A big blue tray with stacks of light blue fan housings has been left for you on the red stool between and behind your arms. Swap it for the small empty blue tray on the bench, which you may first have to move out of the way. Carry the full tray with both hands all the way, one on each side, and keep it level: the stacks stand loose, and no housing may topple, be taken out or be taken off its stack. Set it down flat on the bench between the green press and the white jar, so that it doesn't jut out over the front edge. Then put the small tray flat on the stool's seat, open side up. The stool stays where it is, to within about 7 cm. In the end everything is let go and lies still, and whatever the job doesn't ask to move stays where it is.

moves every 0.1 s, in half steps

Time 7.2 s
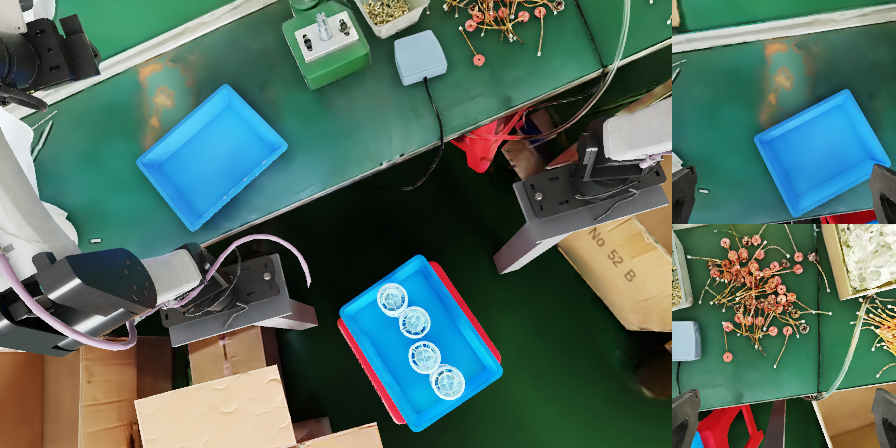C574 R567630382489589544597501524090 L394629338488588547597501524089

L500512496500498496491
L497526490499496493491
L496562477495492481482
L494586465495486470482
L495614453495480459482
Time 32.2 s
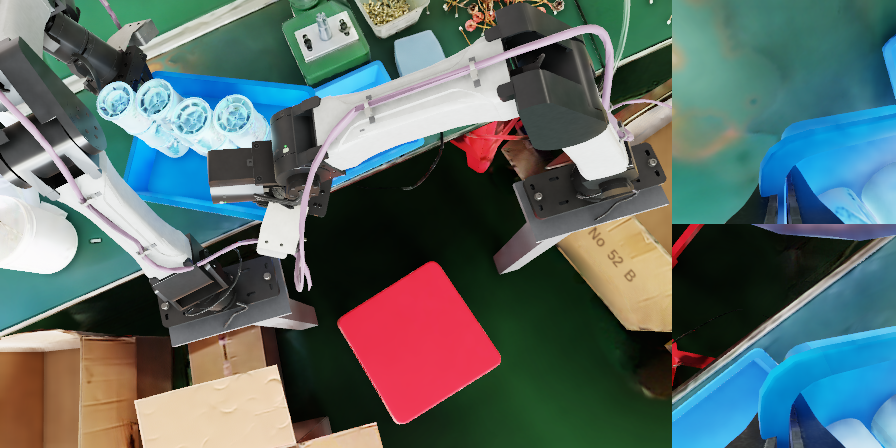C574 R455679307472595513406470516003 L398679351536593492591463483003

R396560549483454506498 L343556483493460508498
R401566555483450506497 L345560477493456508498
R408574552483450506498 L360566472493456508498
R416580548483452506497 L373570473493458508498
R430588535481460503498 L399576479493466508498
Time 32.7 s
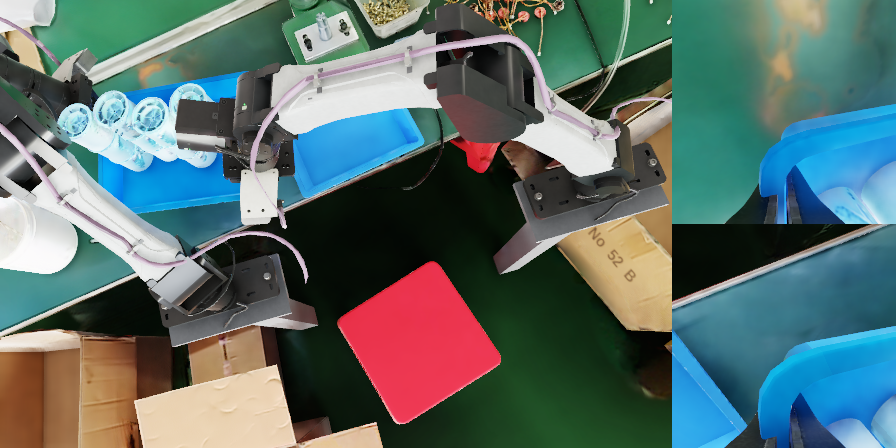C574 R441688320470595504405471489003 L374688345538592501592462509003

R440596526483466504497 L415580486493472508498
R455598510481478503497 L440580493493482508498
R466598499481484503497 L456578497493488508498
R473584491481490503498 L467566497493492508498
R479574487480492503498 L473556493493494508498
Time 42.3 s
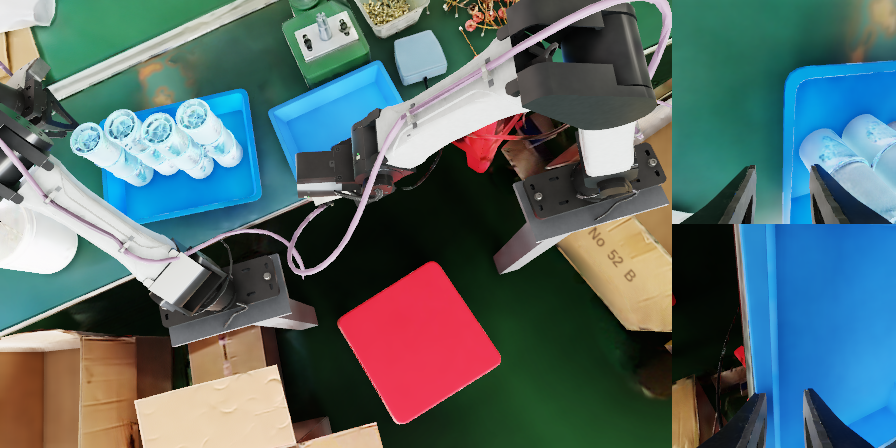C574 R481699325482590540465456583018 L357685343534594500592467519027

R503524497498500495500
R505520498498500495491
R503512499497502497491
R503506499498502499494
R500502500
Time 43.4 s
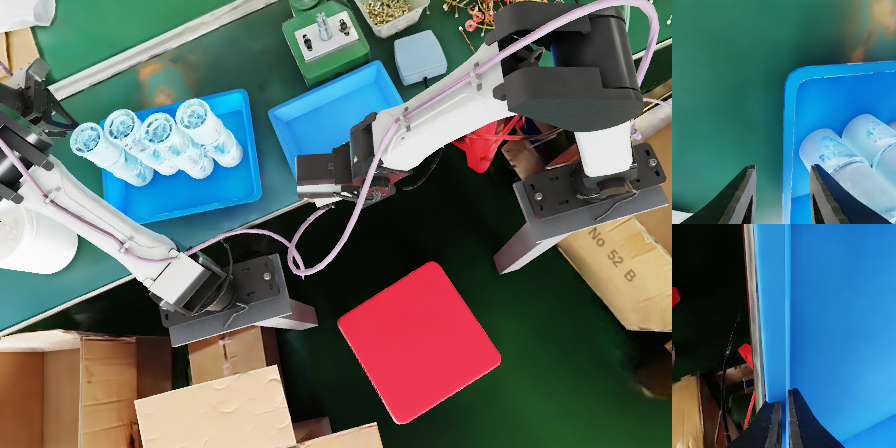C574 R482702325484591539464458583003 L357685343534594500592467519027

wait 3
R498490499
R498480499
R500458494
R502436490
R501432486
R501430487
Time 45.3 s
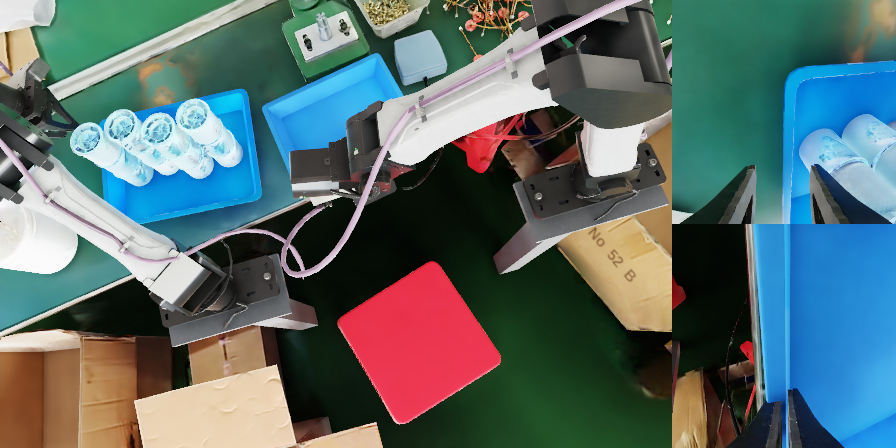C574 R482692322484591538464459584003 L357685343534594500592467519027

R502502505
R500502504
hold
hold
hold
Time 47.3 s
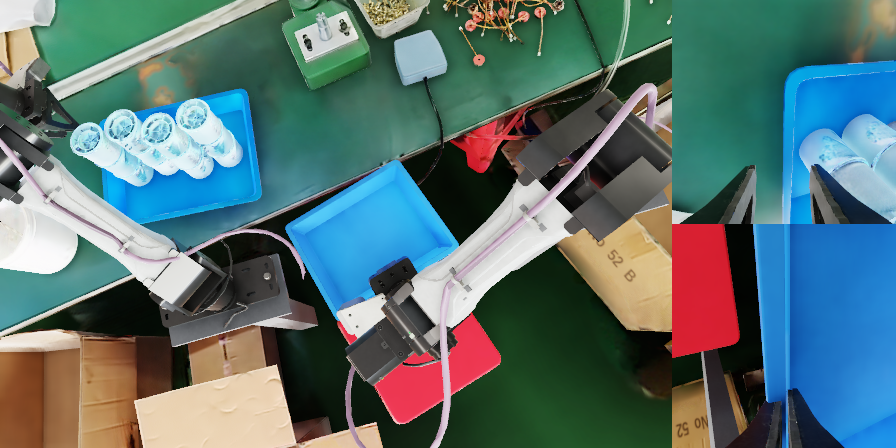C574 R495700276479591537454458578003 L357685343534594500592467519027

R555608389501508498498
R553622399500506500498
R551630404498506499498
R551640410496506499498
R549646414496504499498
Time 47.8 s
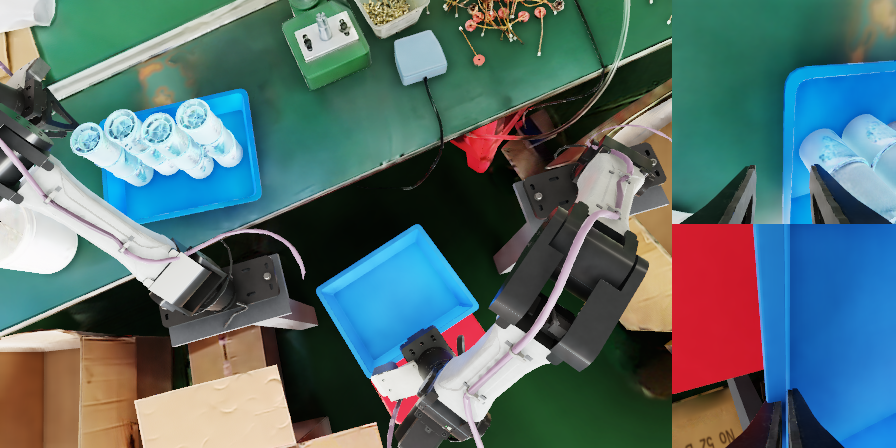C574 R505726251477590538453456576003 L357685343534594500592467519027

R549652425497504497498
R549656431
R546652449500504496498
R542646465500504496498
R535620488500504494498
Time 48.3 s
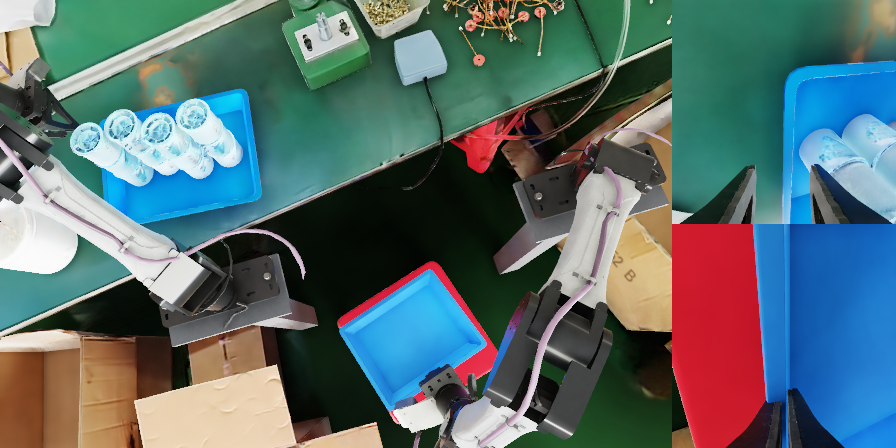C574 R511756236475590536452457576003 L357685343534594500592467519027

R525600501503504493498
R520568510503504493498
R516550513505504493498
R520530521505504493498
R520522521506502491498
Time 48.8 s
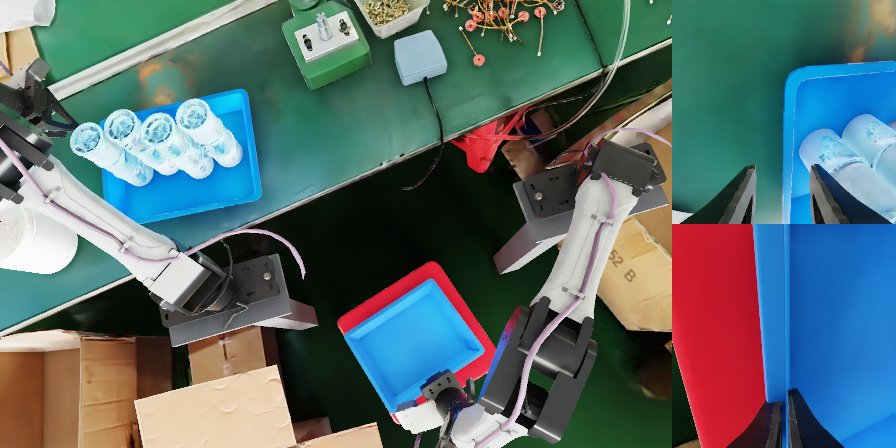C574 R511766234475591534453458578003 L357685343534594500592467519027

R522518526507502492498
R524516527508502490498
R524516527508502490498
R524516527508502490498
R522516526507502492498
R519512523507500492498
R517510522507502494498
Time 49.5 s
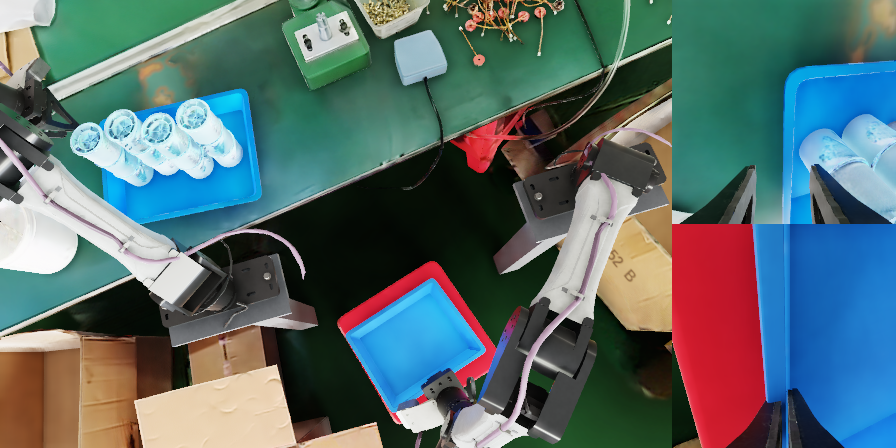C574 R512766234476591535453458578003 L357685343534594500592467519027

R516510524507502494498
R515510521507502494498
R510506519504502495498
R506504513
R503502510
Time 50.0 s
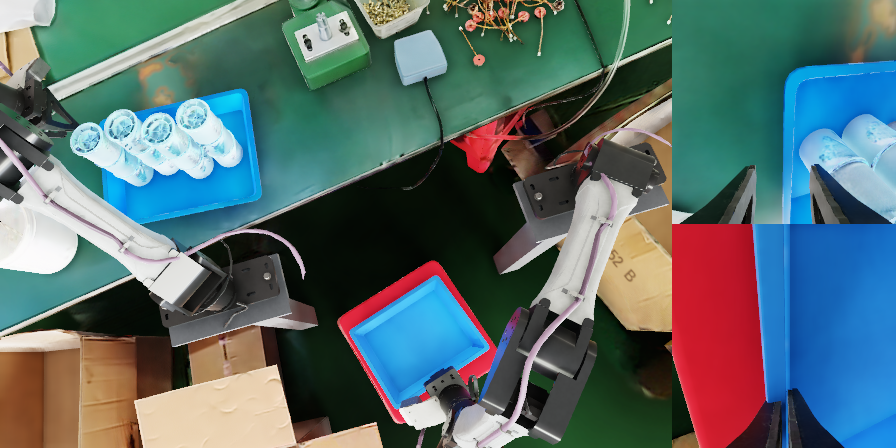C574 R514767235478591536453458577003 L357685343534594500592467519027

R505502509
R503502508
R503502508
R503502508
R505502509
R505502509
R503502508
R503502508
R503502508
R503502503501500498526
R500500500500500500526
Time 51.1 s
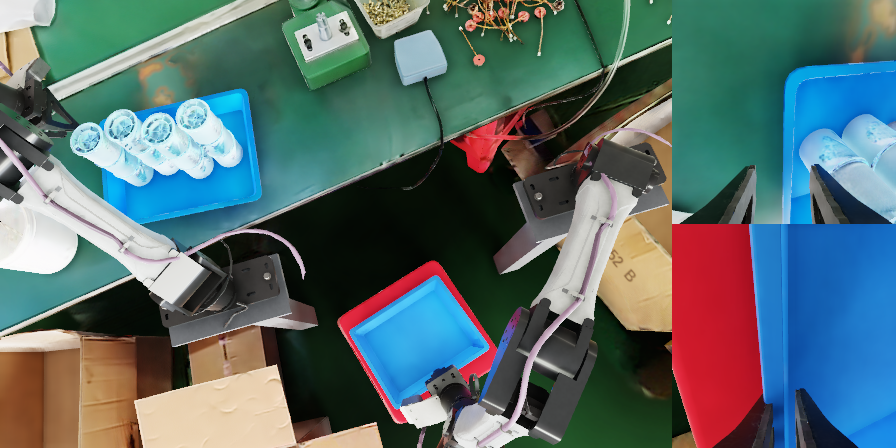C574 R515768237479590538452457576019 L357685343534594500592467519027

R499490493499500502518
R490474470493500506500
R489442452489500506500
R491414442489498506500
R491392432486498507500
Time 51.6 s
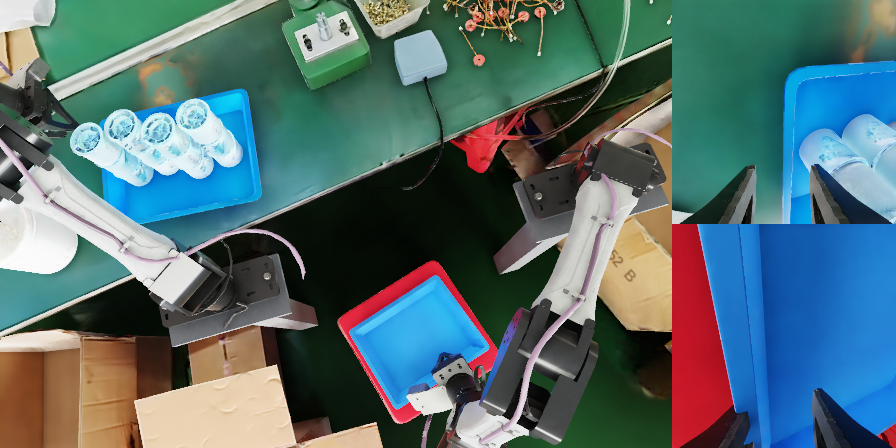C574 R519766242483588544451453574028 L357685343534594500592467519027

R484378416481498510500
R478392420480498512500
R477414435483500510500
R480440449486500509500
R481456456486498507500
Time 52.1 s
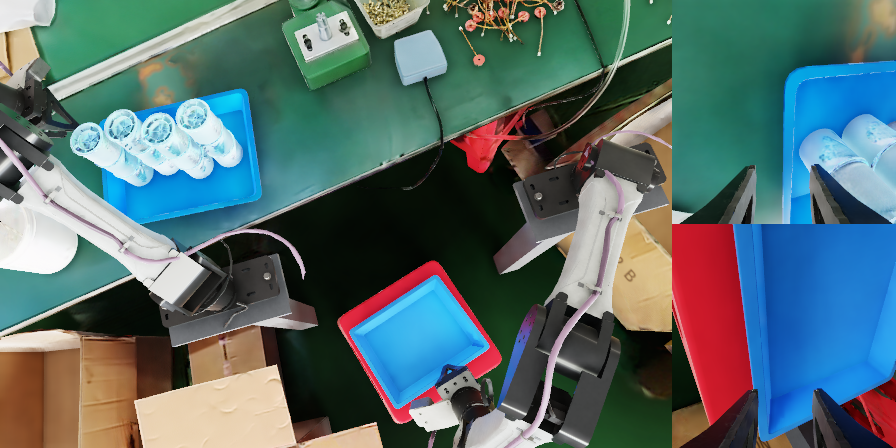C574 R519755237482589543452454575028 L357685343534594500592467519027

R478458452486498509500
R478460448484498509500
R477458445484498509500
R475460445481496510500
R477462445483498510500
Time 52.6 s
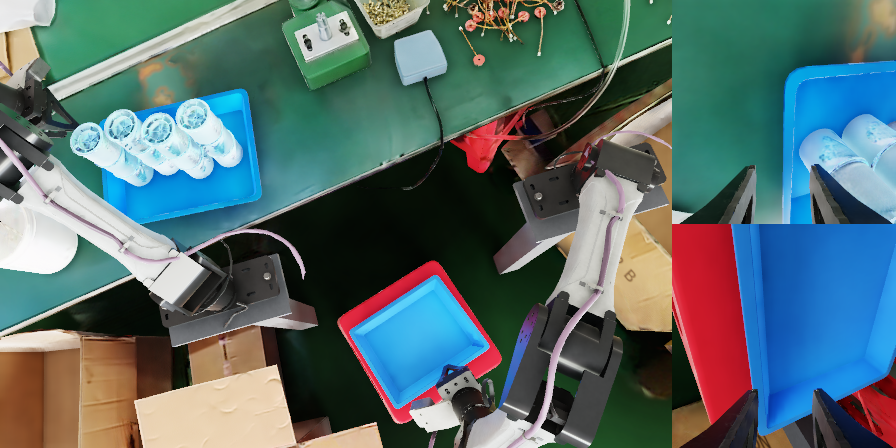C574 R519753236481589542452455575028 L357685343534594500592467519027

R477470454484498509500
R484486470490498504500
R491500490
R497506501
R499508504
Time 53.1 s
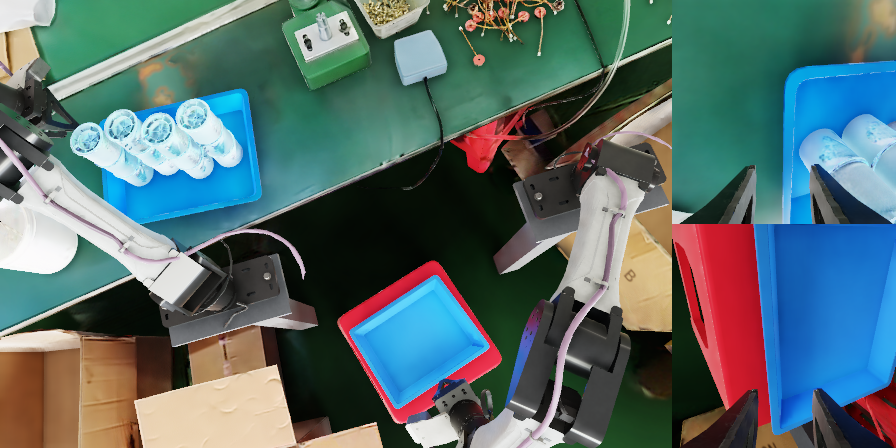C574 R517749231478591536453458578028 L357685343534594500592467519027

R499508504
R500506504
R500506504
R502506505
R502506505
R502506505
R502506505
R502506505
R502506505
R502506505
R502506505
R502506505
R500504504
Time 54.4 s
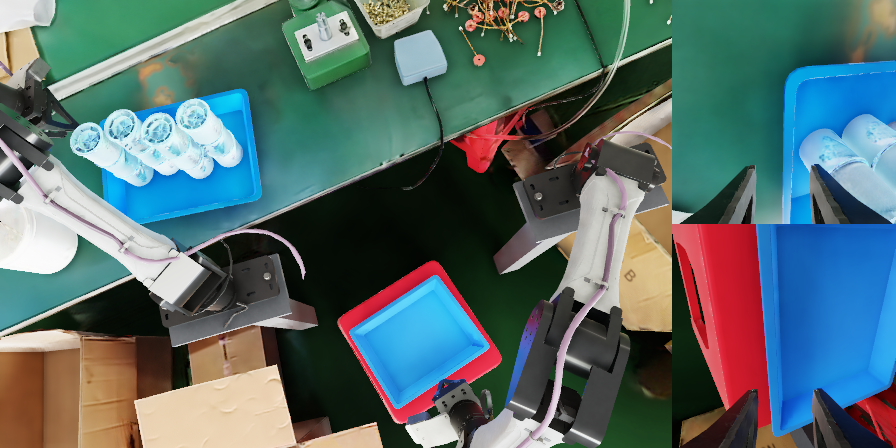C574 R517750231478591536453458577028 L357685343534594500592467519027

R501502503
hold
hold
hold
hold
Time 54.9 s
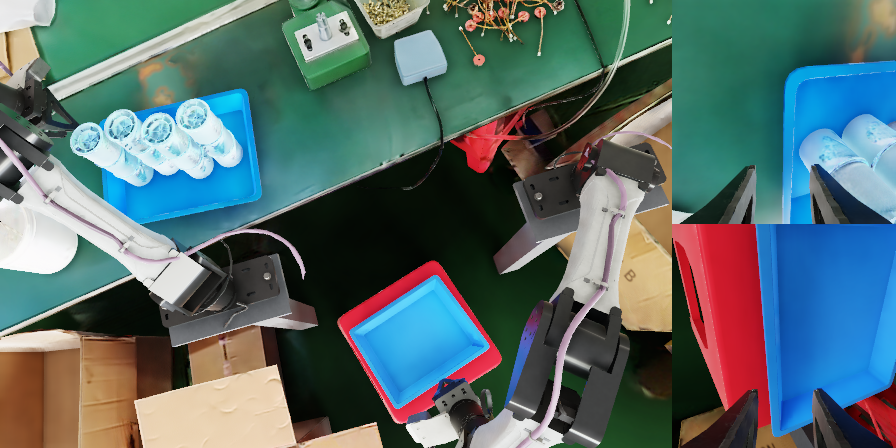C574 R517750231478591536453458577028 L357685343534594500592467519027

done
